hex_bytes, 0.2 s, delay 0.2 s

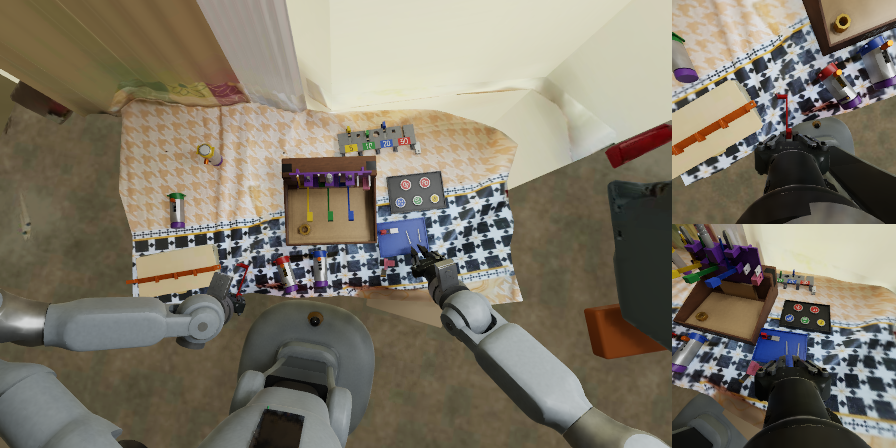R 220 1039 46, -16 84 52, 96 0 29, 16. L -276 1071 -90, 1 100 7, 94 1 -33, 13. Camera 1082, 0 99 11, 100 0 0

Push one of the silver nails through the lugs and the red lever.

8157F785C8247EF80EDA8800800800800800800FFF
